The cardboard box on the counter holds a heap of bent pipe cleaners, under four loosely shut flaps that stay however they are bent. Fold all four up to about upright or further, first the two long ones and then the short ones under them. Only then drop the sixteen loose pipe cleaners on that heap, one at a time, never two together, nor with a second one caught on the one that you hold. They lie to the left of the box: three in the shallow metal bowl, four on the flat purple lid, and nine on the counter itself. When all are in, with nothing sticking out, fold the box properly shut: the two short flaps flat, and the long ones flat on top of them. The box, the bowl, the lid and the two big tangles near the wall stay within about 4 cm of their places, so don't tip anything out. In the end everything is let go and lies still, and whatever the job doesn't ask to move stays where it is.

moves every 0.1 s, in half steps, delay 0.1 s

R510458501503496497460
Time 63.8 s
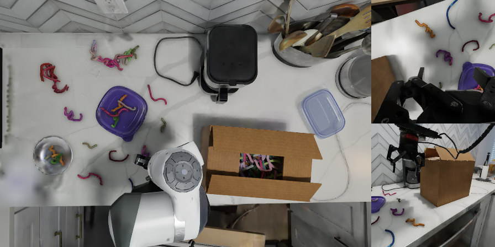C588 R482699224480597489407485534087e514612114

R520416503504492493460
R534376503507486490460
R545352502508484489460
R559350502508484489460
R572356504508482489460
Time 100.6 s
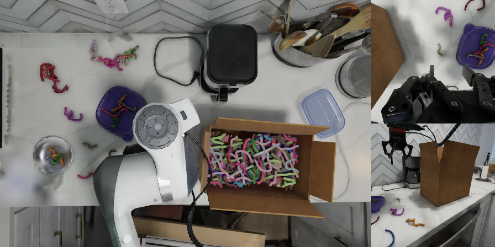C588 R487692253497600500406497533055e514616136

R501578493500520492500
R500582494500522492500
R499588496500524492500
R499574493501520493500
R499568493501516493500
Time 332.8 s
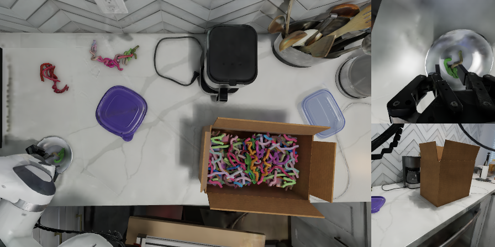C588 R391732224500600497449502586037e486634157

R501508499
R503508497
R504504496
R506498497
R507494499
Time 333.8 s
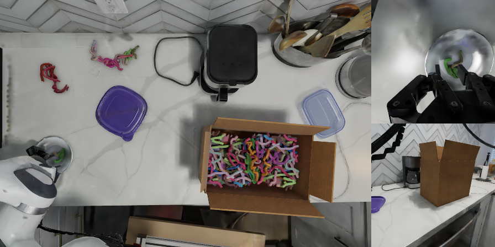C588 R392732224500600501449500586037e486633155

hold
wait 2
R479504513499488501482
R465506524499476501482
R458506529499472501485
R458520529497476500495
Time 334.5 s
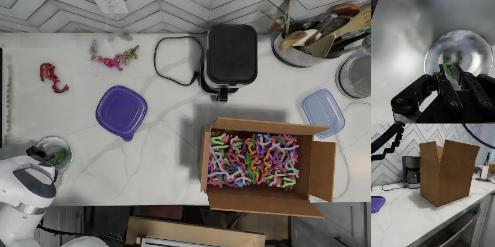C588 R391732224500600501447499585023e486633156

R466530523496480499500
R473534519496484499500
R479530516497486497500
R480524517497488497500
R482520516499488499500
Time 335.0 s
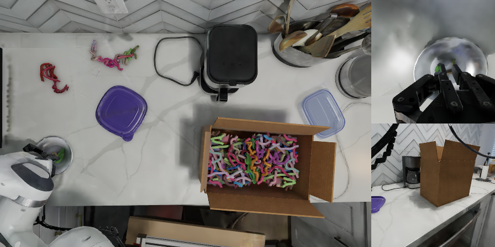C588 R387737226500600501439499579018e483638159

R482520516499490499500
R483520517499490499500
R485518516497490500500
R486512514497490500500
R489508514497492500500
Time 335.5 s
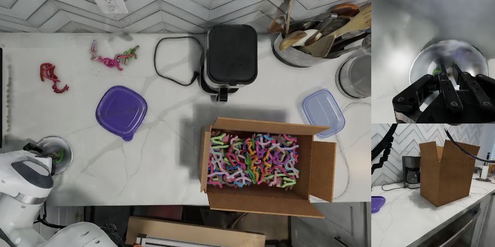C588 R385740227500600501437500578018e481640161

R489508511499492499500
R490508510499494499500
R490508510499494499500
R493506510
R496504507
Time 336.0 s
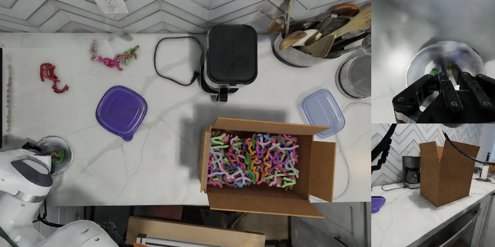C588 R384741228500600500436500577018e481642161

R499500504
hold
hold
hold
R503498497
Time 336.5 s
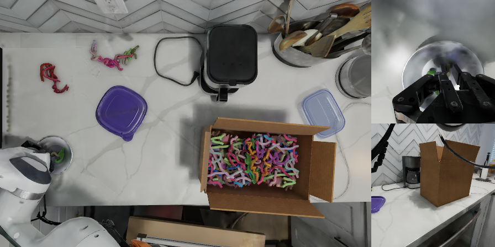C588 R383741229500600500435500576018e480643162

R503498497
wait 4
R503498497500500500482
R504498499500500500482
R503498497500500500485
R503498497500500500494
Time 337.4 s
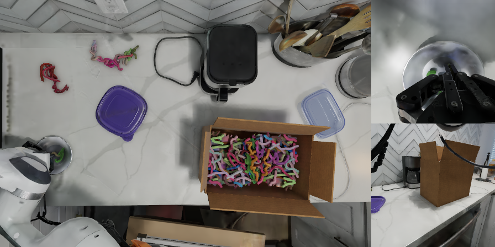C588 R383741229500600500435500576006e480643162

R503498497500500500495
R503498497500500500495
hold
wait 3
R501496501511500511495
R500492503523500525495
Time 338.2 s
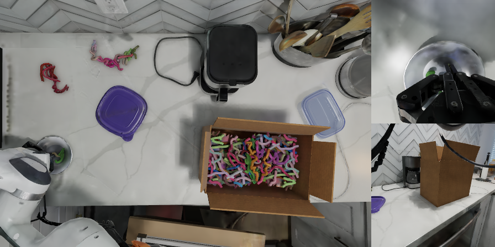C588 R384741229501600500435500576005e480643162

R500488503531500534495
R511484500537502536495
R516482496538504538495
R514482491538504538495
R514482489537504539495
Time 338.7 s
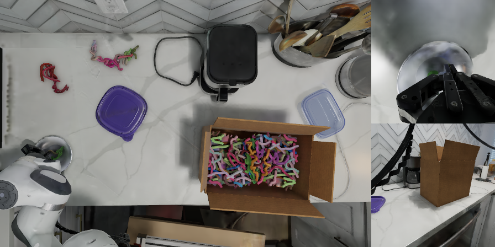C588 R381739231482597517436475572005e486634157

R510482487536504541495
R504482487537504542495
R498480484534502542495
R491480480533502544495
R484478479533500546495e315552340
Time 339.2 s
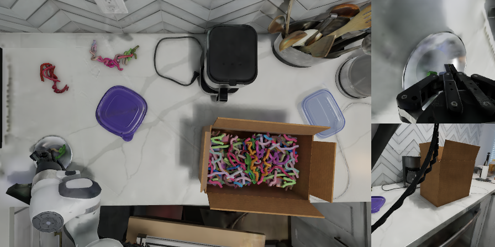C588 R384736233461582542446443562005e487629149

R479466479526498537495e353538364
R474456480521496527495e394522391
R473446482513496515495e460498438
R472436483503496503495e537476494
R474436489490496490495
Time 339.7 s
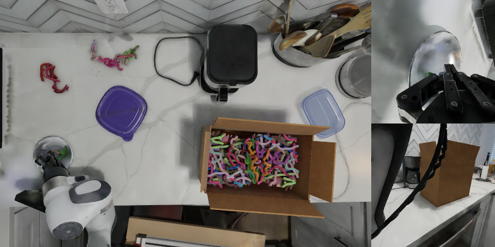C588 R385733231451572549456431557005e476629138

R489446497483496480495e618466563
R492448503483496480495e604474554
R490446501480494478495e584480540
R484450496476494473495e562486528
R482456490473492473495e540492519
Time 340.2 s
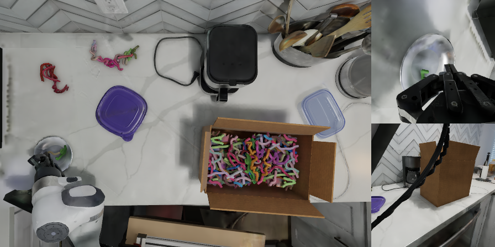C588 R385728231458579544452439563005e488625142

R479462490473492476495
R479472493473492476495
R479482499472494475495
R477484503470496476495
R472484506469496478495
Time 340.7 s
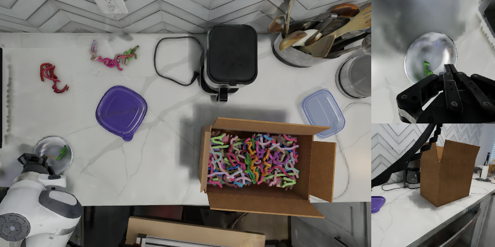C588 R387721228474592530441461570005e493623143

R469486509466498475495
R466488512463498475495
R462490513462498473495
R458492512459498473495
R455500512469498483495
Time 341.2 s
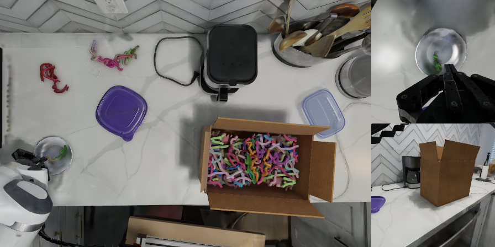C588 R389717227493599513436485576005e489627148

R453506513480498495495
R458512514487498502495
R468510510492498503495
R472506509493498504495
R475504506494498503495
